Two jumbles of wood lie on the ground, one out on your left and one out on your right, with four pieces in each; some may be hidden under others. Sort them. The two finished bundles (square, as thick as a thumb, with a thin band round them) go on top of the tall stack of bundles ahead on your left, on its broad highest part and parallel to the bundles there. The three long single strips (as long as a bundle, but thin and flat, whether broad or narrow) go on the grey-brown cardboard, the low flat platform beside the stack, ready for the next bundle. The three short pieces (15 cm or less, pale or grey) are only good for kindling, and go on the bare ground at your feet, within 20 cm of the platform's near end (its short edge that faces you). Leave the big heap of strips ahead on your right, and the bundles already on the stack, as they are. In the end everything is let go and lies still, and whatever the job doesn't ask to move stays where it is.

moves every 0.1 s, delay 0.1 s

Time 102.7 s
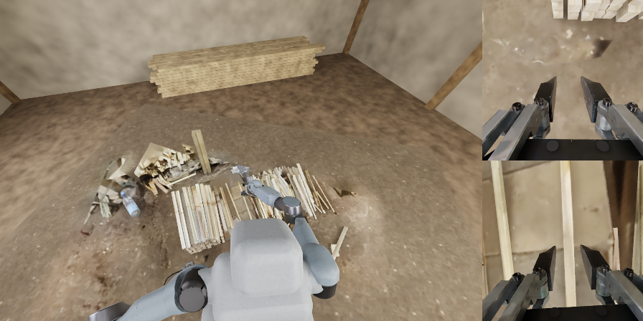C551 R494843430471592526593520530034e560729344 L414844296485591539593499536029e378706232

hold
hold
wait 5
R504483501
R509466502500501500500
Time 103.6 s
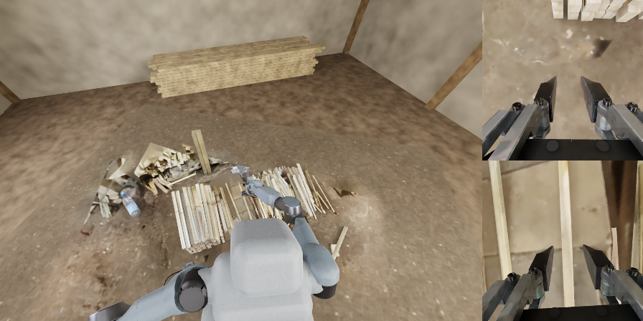C551 R495843430472592525593520530037e562729344 L414844296485591539593499536029e378706232

R517465498501503500500
R519476488502504501500
R523488480502504501513
R525493478501504501513e543490495
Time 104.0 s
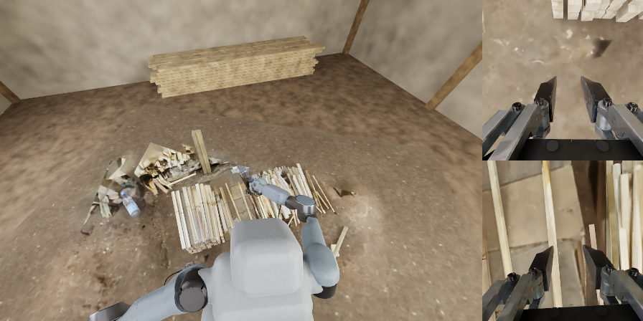C551 R505833428475592529595518525039e579726344 L414844296485591539593499536029e378706232

R525495479500504500509e538486496
R530496481501503498500
R529497481502503500500
R529499479501504500500
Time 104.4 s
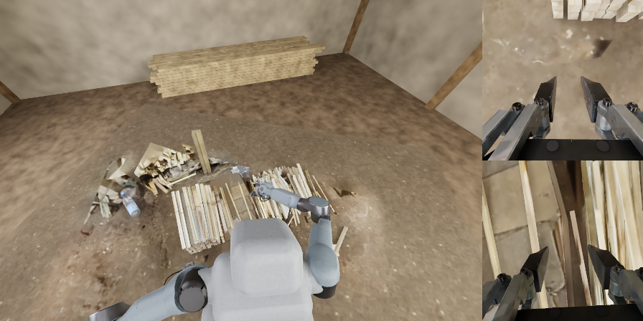C551 R516831421477592532597517519049e594723341 L414844296485591539593499536029e378706232

R530500478500504499500
R528498479501504500500
R529498480501505500500
R529500479501505500500e527493485
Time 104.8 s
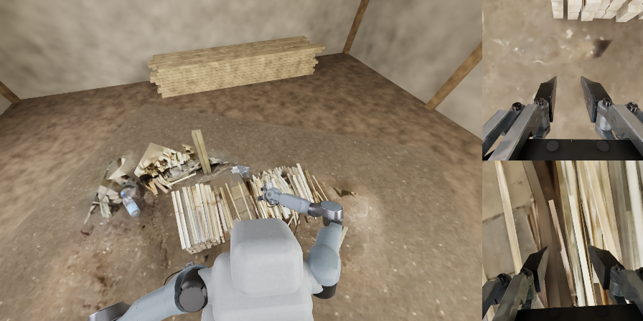C551 R529831413481592535598516513049e607722334 L414844296485591539593499536029e378706232

R528500480501504500500e526493484
R530501479501504499500
R530500480501505499500
R530500480500505499500
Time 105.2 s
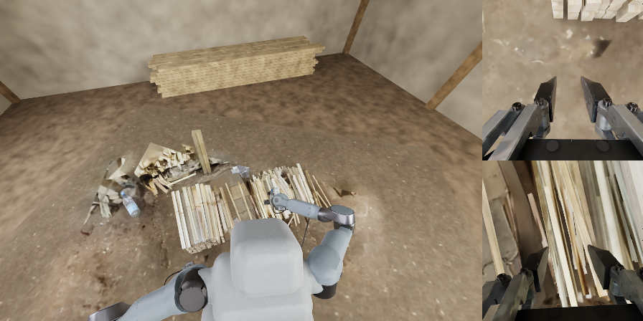C551 R542831406484591538599515506049e617719327 L414844296485591539593499536029e378706232

R530501480501505499500
R531502480501505499500
R531503478500505499500
R531502480501505499500e519499476
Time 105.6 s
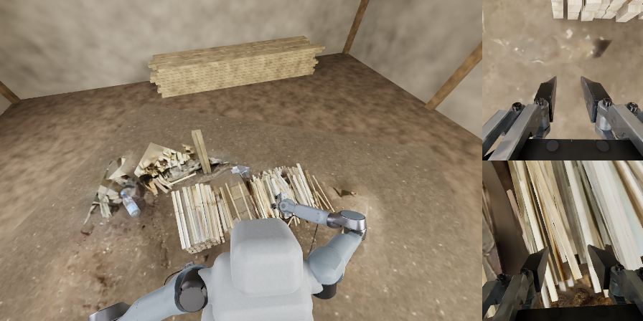C551 R556831397489591541599513498049e627717318 L414844296485591539593499536029e378706232

R530502480501505499500e518499475
R530503479500506499500
R530501481501506499500
R531501482501505499500
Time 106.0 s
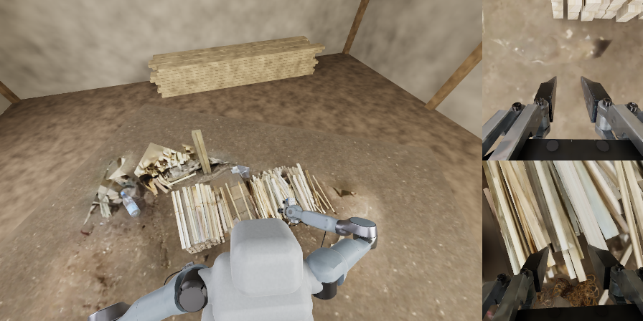C551 R567832390493590543599512491049e633715310 L414844296485591539593499536029e378706232

R531503480501505499500
R531504480501505499500
R531504479500505499500
R531503480500505498500
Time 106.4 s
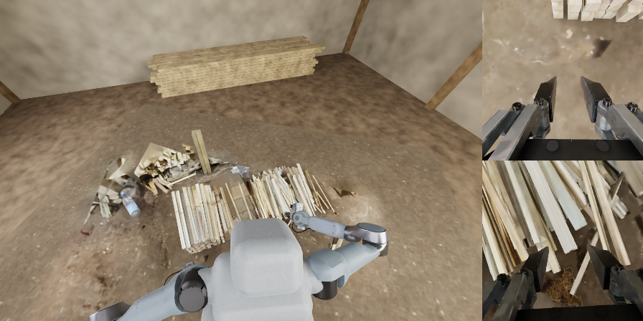C551 R582833382499589545598510483049e639711302 L414844296485591539593499536029e378706232

R531503480501505498500e511494479
R530504480501505499500e510494479
R531504480500506499500
R531504482500506499500
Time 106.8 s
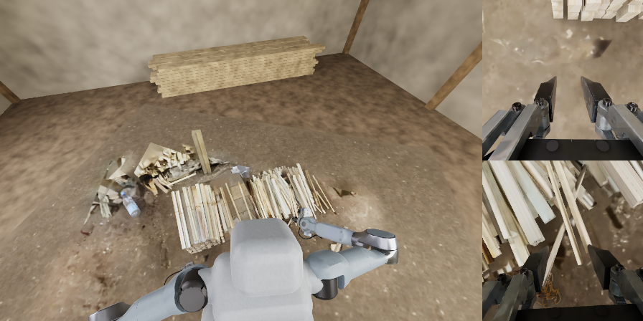C551 R593834375504589546597508477049e642708295 L414844296485591539593499536029e378706232

R531504482501506499500
R533505480501506499500
R531505479500505499500
R532506479500505498500
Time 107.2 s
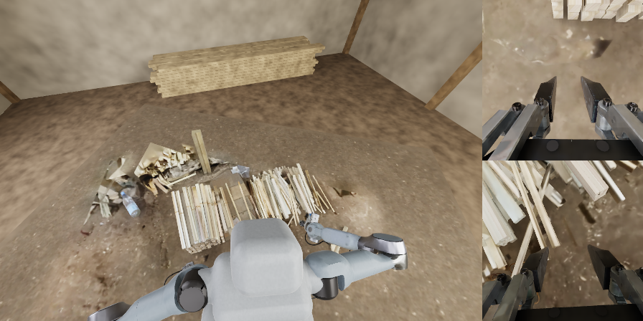C551 R606836369509588547595507469049e645704290 L414844296485591539593499536029e378706232

R532506480500505498500
R533506480500505498500
R534506481500506498500
R534506480500506498500
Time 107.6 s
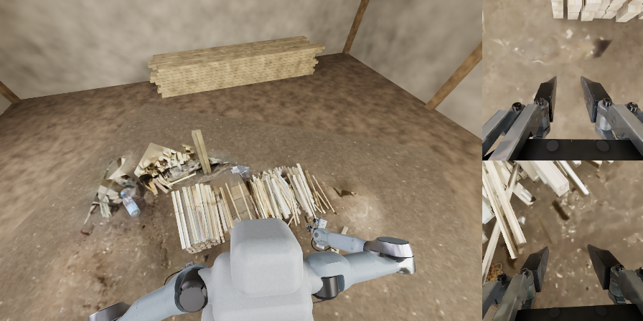C551 R618838361514587547593505462049e646700286 L414844296485591539593499536029e378706232

R534506480500505498500
R535507480500505498500
R535507480500505498500
R534507481500505498500
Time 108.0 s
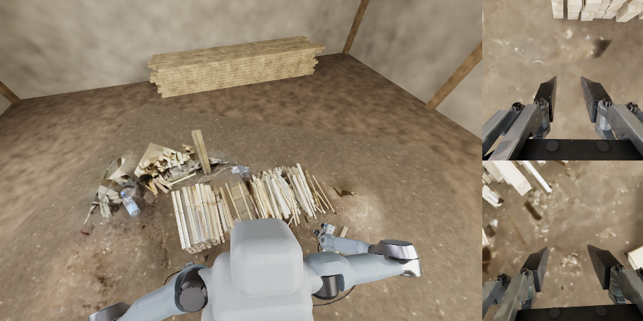C551 R630840354519587546590504456049e647697283 L414844296485591539593499536029e378706232

R534507481500505498500
R535507481500505499500
R535507480500505498500
R536507481500505498500
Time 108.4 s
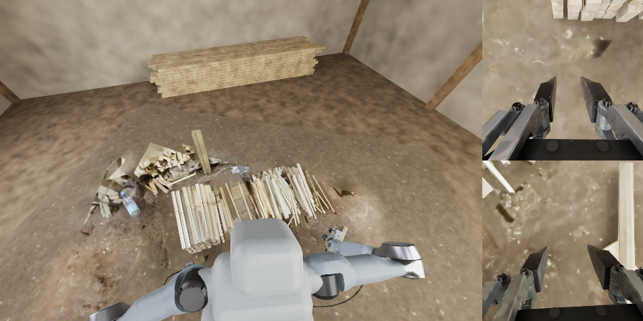C551 R645843345524586545586502449049e648696281 L414844296485591539593499536029e378706232

R533508481500504498500
R534506483500504498500
R522505487499503499500e501501494
R519505491500503498500e500504495
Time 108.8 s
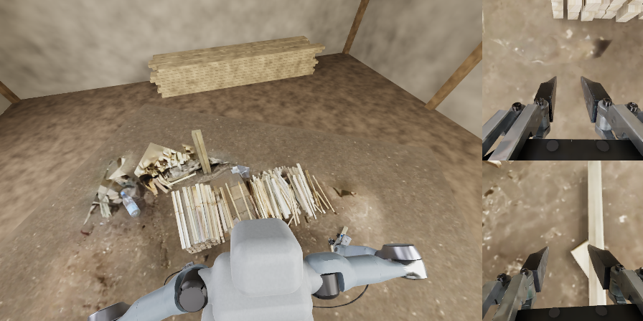C551 R655846339527586544584502445049e648696280 L414844296485591539593499536029e378706232

R516507494500503499500
R514507494500503499500
R512505496
R509505496500502499500
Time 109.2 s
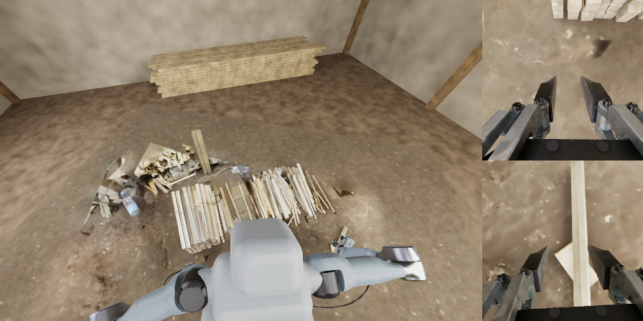C551 R660848337530585543582500443049e648697279 L414844296485591539593499536029e378706232

R509504496
R508503496500502500500
R508503496
R507504497500502499500
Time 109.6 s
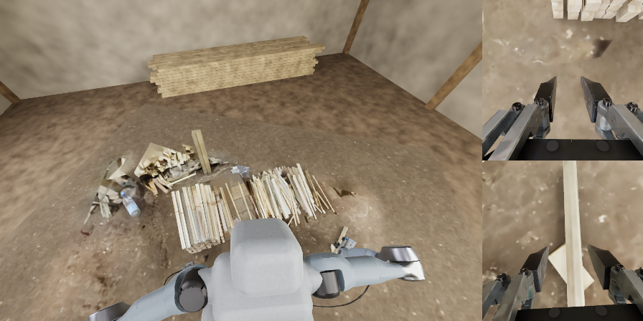C551 R663850335531585543581500441049e648698279 L414844296485591539593499536029e378706232

R506503497
R503502498
R503500498
hold
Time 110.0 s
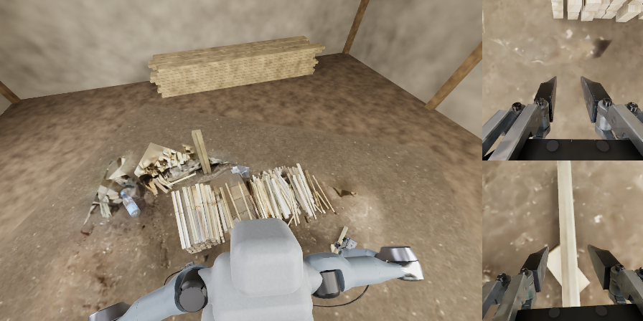C551 R665851335532585542580499440049e647700280 L414844296485591539593499536029e378706232

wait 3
R507511508503500498500
R512522516505500497500
R513526515504500496500
R513521510502501497500
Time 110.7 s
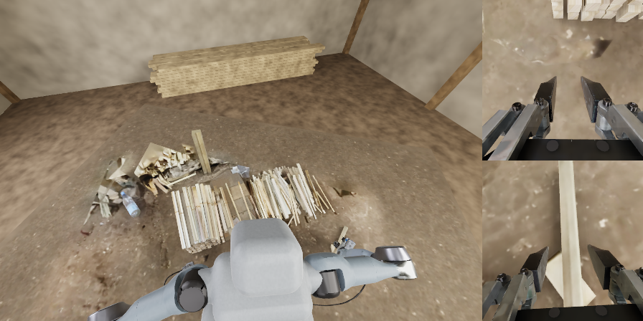C551 R667856338534582546580500440049e646706281 L414844296485591539593499536029e378706232

R509520507
R505515505
R504510504
R503505503500500500460
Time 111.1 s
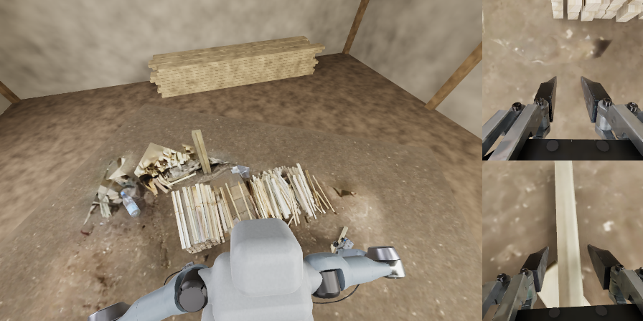C551 R670863341536581546579499439049e643714283 L414844296485591539593499536029e378706232

R501502502500500500460
R500500501500500500461
R499500501500500500474
R499500501500500500475
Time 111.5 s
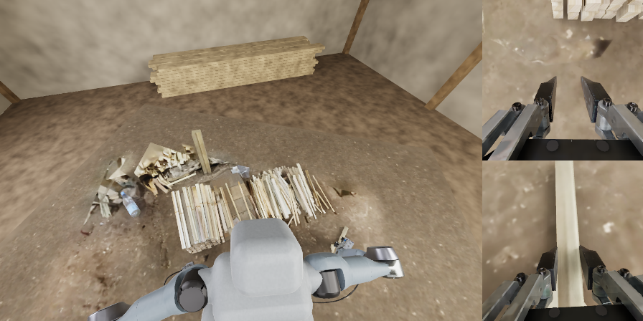C551 R671864341536581546580499439026e643715283 L414844296485591539593499536029e378706232

R499500501500500500474
R499493501
R499485501
R500474502
R499469502
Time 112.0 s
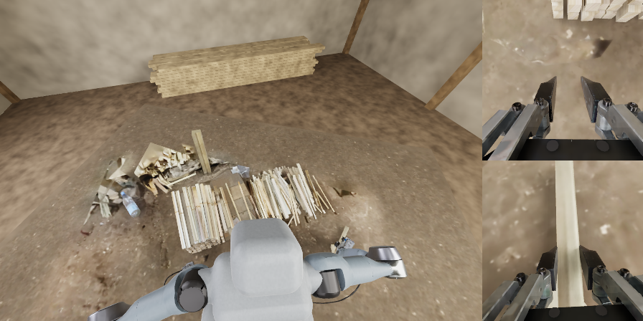C551 R671860341537581546579498439026e644711282 L414844296485591539593499536029e378706232

R498463502
R497460503
R496475503
R495492502
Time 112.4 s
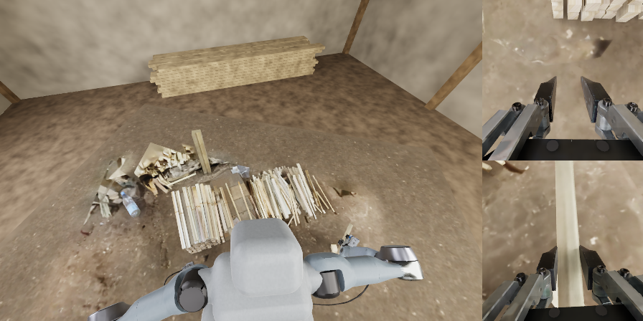C551 R672846341537581546579498439026e648699280 L414844296485591539593499536029e378706232

R496500501
hold
hold
R487494506501497500490
R474488511501495501490
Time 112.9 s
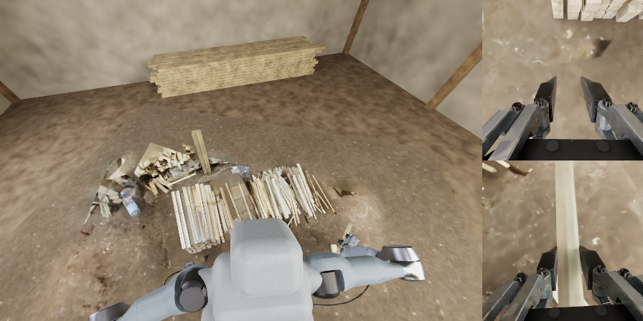C551 R670845341536581547580499440026e648698280 L414844296485591539593499536029e378706232

R469486514501495501490
R468489515500495501490
R465492515500495501490
R466492516501496501490
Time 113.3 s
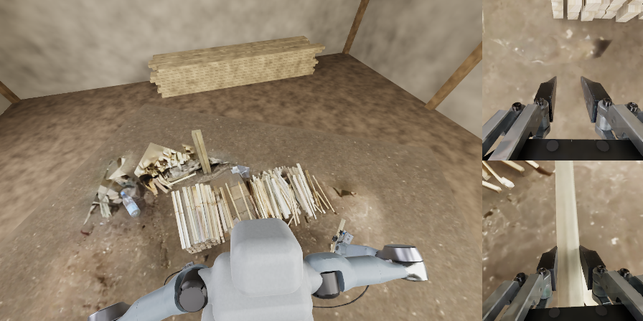C551 R659841347532581549584499446026e648696279 L414844296485591539593499536029e378706232

R465493516501496501490
R464494516501496502490
R464494515500496502490
R465494515500496501490
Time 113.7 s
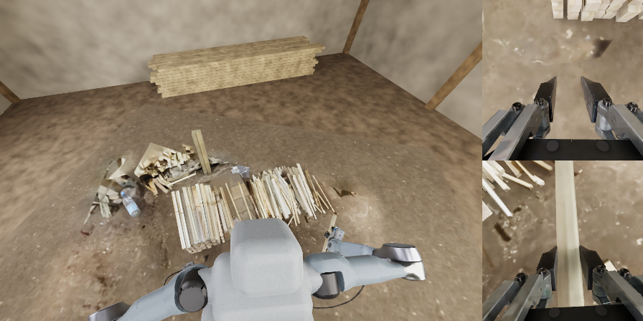C551 R644838353528581551587500452026e648697281 L414844296485591539593499536029e378706232

R464494517501496501490
R464495516501496501490
R465495516501495501490
R464495516500495501490
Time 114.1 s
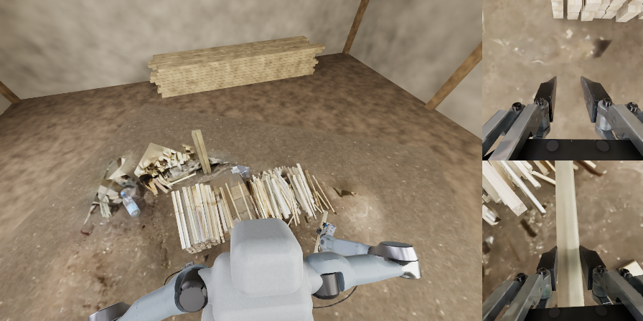C551 R631836360525581554590501457026e647700282 L414844296485591539593499536029e378706232

R466495515500495501490
R464494517501495501490e497513501
R465495516501495501490e496515501
R465496514500496502490
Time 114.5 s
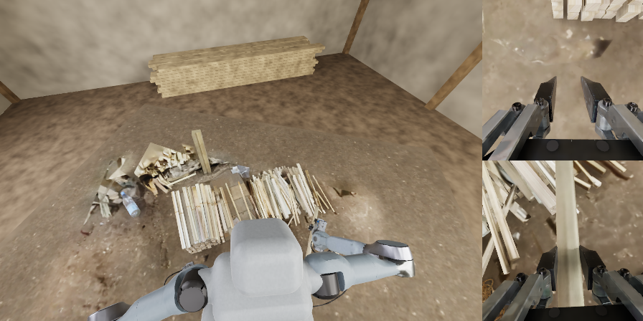C551 R617834367520580556593502464026e646704284 L414844296485591539593499536029e378706232

R467497513500496501490
R465495516501495501490
R465496515501495501490
R466496516501495501490
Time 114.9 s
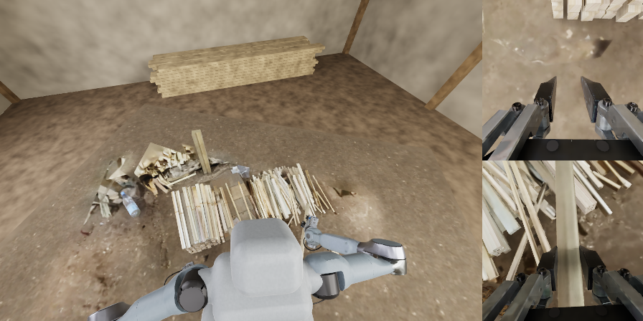C551 R604833372516581557595503470026e644710287 L414844296485591539593499536029e378706232

R465496516500495501490
R466496516500495501490
R466496517501495501490
R466497516501495501490
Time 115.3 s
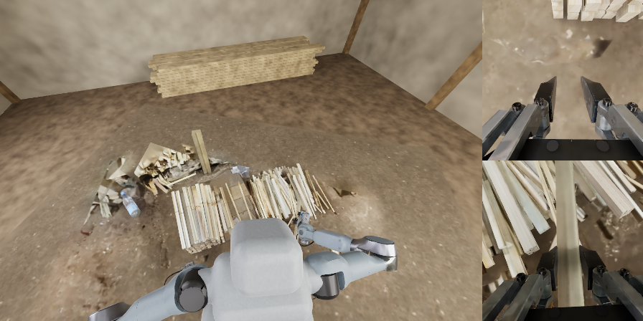C551 R592832377511581558597503476026e641715291 L414844296485591539593499536029e378706232

R467497516500495501490e490518507
R468497516500495500490e489519507
R468498516501496501490
R468500514500496501490
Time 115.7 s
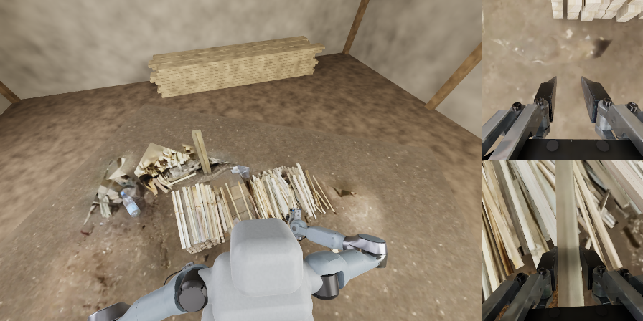C551 R578831384506581559599504484026e637722295 L414844296485591539593499536029e378706232

R469498516500495500490
R468498517501495500490
R468499516501495501490
R468500514500495501490
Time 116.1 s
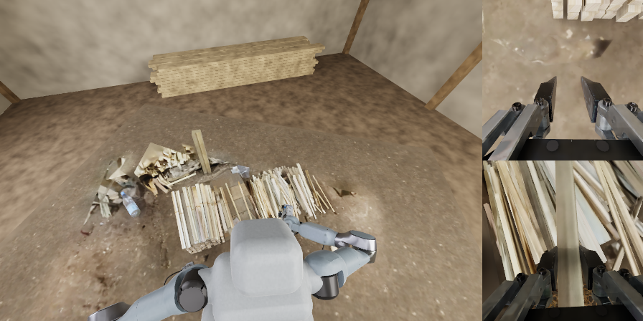C551 R563831390501581559599506492026e630728301 L414844296485591539593499536029e378706232

R468500516500495500490
R468500516500495500490e481517510
R469500515500495500490e481517509
R469501515500496501490
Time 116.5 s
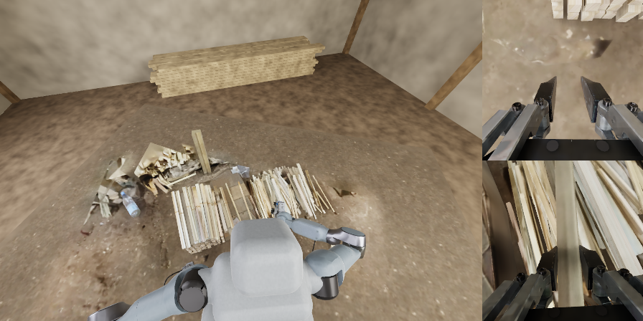C551 R551830396496581559600506499026e624733306 L414844296485591539593499536029e378706232

R469501515500496501490
R468500516500496501490
R468501516500495500490
R468502515500495500490
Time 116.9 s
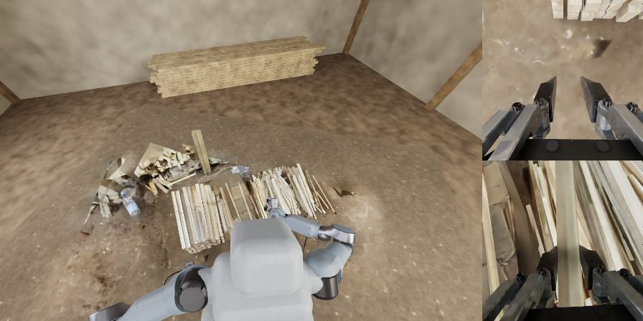C551 R538831402492581558600507505026e616738311 L414844296485591539593499536029e378706232

R469502515500495500490
R468502515500495500490
R468502516500496500490e475511510
R469503516500496500490e474511508
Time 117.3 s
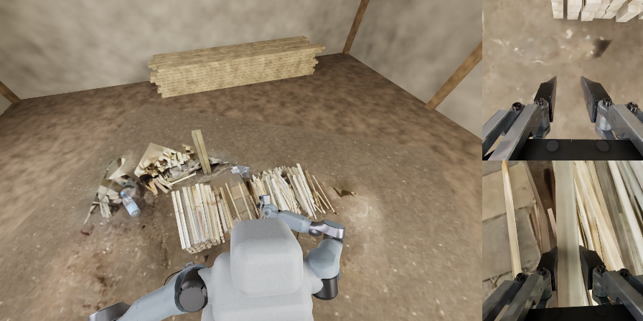C551 R525831408487581558599507512026e607741318 L414844296485591539593499536029e378706232

R468504515500496501490
R470504515500496501490
R470503516500496500490
R469504516500496500490
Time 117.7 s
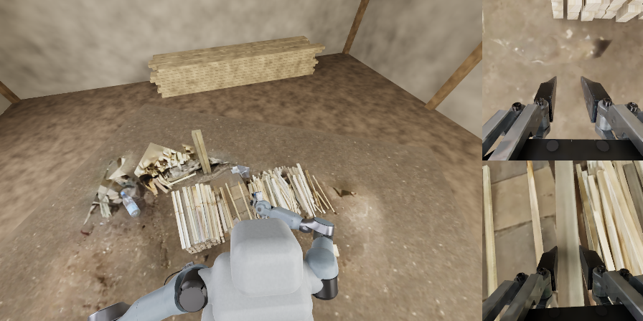C551 R511832414482580557598509518026e596744322 L414844296485591539593499536029e378706232

R469504515500496500490
R470506515500496500490
R470506516500496500490
R471506515500497500490
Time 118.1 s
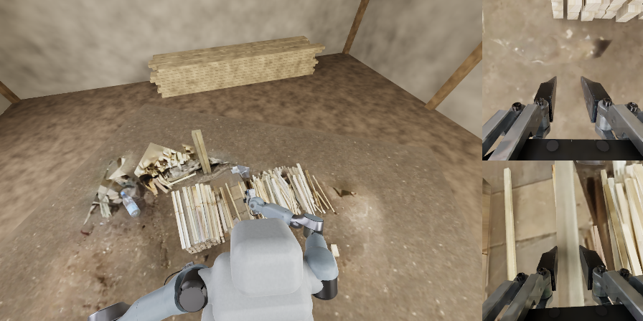C551 R496834421477580555596510525026e583744329 L414844296485591539593499536029e378706232

R472508515500496500490
R475510514500496499490
R481509512500497499490
R485507510500498499490
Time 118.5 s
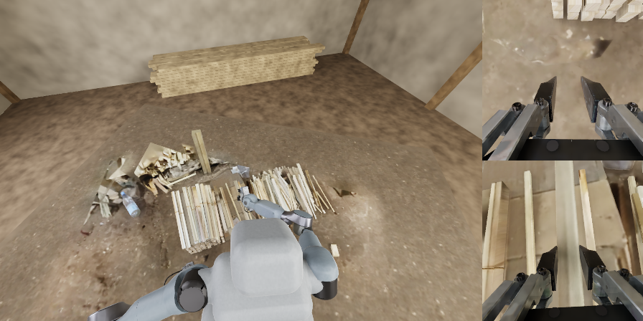C551 R484836426474580554595510530026e572743333 L414844296485591539593499536029e378706232

R493505507
R497508504500499500490
R500511502
R501512501
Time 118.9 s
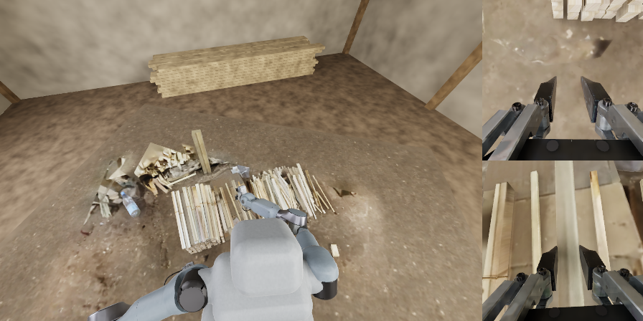C551 R482839428473580554594510532026e567743334 L414844296485591539593499536029e378706232

R500510500500499500490
R500510499e495497503
R500510500e494497503
R499508501
